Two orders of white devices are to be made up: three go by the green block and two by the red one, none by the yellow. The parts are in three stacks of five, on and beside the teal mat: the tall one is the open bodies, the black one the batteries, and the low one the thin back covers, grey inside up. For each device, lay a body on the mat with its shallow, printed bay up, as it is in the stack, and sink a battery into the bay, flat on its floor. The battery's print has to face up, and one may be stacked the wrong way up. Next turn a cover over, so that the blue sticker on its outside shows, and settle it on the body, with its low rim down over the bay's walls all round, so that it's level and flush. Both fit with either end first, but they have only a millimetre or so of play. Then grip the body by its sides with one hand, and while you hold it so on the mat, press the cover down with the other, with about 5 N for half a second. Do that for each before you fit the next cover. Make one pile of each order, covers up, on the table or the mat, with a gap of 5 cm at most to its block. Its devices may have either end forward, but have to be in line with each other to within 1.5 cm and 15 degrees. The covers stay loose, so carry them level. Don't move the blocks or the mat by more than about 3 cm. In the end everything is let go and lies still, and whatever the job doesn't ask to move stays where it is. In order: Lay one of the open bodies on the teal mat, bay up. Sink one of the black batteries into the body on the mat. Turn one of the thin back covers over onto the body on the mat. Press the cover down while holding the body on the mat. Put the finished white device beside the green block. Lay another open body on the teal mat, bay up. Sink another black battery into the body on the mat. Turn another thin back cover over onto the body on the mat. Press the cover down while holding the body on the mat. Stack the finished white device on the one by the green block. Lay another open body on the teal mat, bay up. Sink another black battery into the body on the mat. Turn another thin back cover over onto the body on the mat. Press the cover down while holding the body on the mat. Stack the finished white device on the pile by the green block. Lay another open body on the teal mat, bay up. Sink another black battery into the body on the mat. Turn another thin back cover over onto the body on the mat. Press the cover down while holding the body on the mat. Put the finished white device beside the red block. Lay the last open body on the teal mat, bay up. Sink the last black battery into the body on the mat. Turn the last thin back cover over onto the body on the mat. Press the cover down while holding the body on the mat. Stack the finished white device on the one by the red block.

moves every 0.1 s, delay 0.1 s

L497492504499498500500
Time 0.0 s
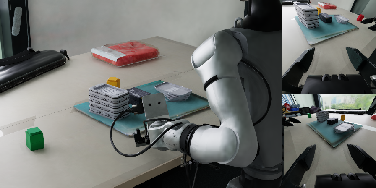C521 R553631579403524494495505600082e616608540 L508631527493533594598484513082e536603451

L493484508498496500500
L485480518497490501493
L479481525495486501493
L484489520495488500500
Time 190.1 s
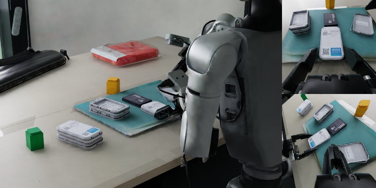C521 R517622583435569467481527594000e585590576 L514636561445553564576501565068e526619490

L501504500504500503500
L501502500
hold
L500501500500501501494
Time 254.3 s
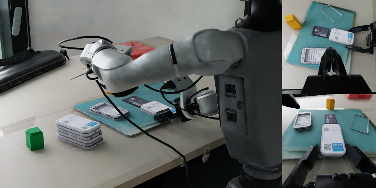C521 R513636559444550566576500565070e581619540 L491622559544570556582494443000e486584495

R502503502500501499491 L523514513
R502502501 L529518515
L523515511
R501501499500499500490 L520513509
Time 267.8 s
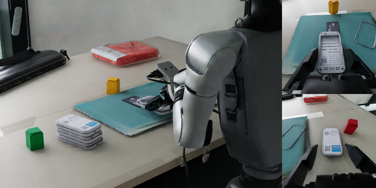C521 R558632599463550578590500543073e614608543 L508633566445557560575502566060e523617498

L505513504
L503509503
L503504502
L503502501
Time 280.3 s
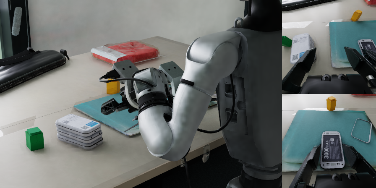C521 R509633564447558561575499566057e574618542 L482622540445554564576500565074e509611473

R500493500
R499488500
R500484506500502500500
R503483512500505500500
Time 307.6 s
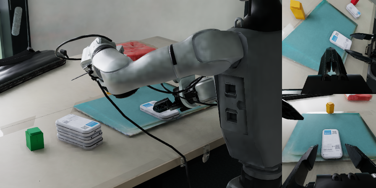C521 R512631560445553565576500565072e578619539 L491621560542568560590473467000e486585495

R503513499
R502517499
R502515500
R502510501
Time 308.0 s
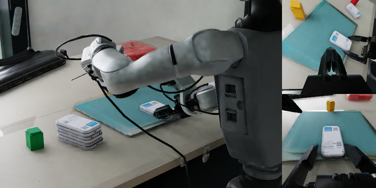C521 R513635559444551565576500565072e580619540 L491621560542568560590473467000e486585495

R502505501
R503504501
R503503501500500499491 L506504503
R503503501500500499491 L512508507
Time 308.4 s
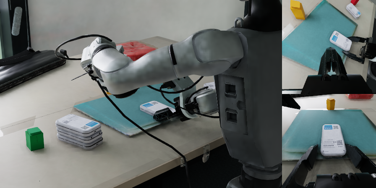C521 R513636559444550565576500565070e581619539 L491621560542568560591474467000e486585495

R502503501500500499492 L524514513
R502502501 L529517515
R502502500 L524513511
R501502500500500500489 L520510510
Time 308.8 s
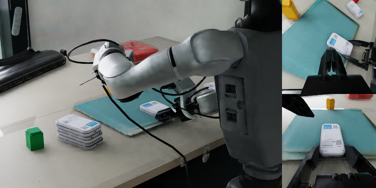C521 R513637559444551566576500565061e581619540 L497626564541568560591475467000e488588498

R501501500500500500489 L520509510
R500500501501500500490 L521510510
R500500500500500500491 L516508506
R500500500500500500491 L513508504
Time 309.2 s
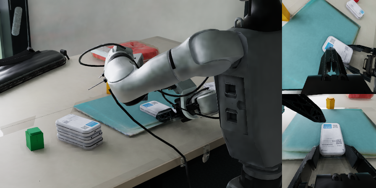C521 R513637559444551565576500565060e581620540 L502629567541568561591475467000e489591500

L511509503
L511509503
L507510501
L505511500
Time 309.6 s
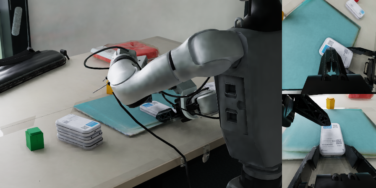C521 R513637559444551565576500565060e581620540 L506631569541568561591474467000e491593502

L504508500
L504508500
L504510498
L504510498
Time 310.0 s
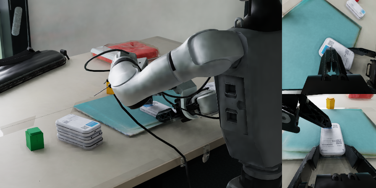C521 R513637559444551565576500565060e581620540 L506632570542567562591474467000e491594502

L504510497
L504509496
L504509496
L504509496
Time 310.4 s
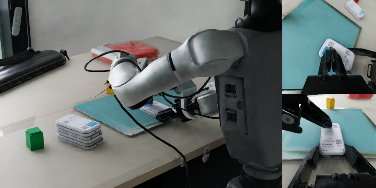C521 R513637559444551565576500565060e581620540 L506632570542566562591475466000e491594502

L504509496
L503508496
L503507496
L503507496
L503507496
L503507496
L503507496
L503507496
L503507496
L503507496
L503507496
L503507496
L503507496
L503507496
L497497493
L491488490
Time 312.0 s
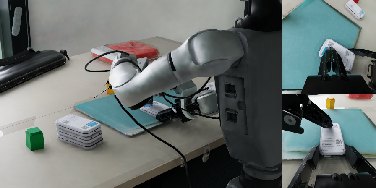C521 R513637559444551565576500565060e581620540 L506632570542566562590475466000e491594501

L482483484
L477478485
R500496500 L479476486505494500540
R500492500 L480478484506487503540
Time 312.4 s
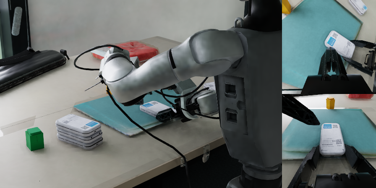C521 R513637559444551565576500565060e582619540 L498630563539570559592475469005e489591497

R508488508501502500490 L485481484507482504540
R515485516501504500490 L489482487507481505532
R524487524501506501490 L492483491507483504519
R529492527500507501490e521500498 L493484493507485504508
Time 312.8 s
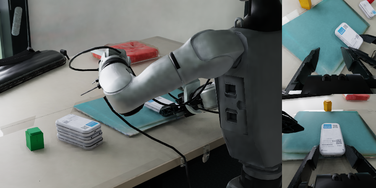C521 R517634562445551567577499564060e584619541 L493628557521570568598481490058e488592487

R531493530500508501490e523499497 L493486493506487504500
R518492522501505501490 L495488496505492503500
R519492523502505501490 L495489497504492503500
R523495523501506501490 L494491495504490504500
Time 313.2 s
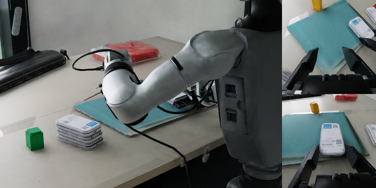C521 R526632570450551570582500558060e591619541 L490626554508568573599485503063e490594481

R531495529501508501490 L495492492504488503500
R521494523500506501490 L497491496504491502500
R521493523500506502490 L496490496505490503500e508511494
R525494526500507501490 L495492493505488504500
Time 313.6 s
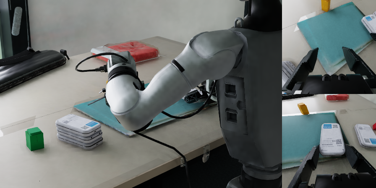C521 R534631578455552573585500552060e597617542 L488625551495567574598489516063e493597478

R529495528501508500490 L495492491505488504500
R526493526501507502490 L492490489505485505500
R522493523501506502490 L492491489505484505500
R515494518501505502490 L495492492504488503500
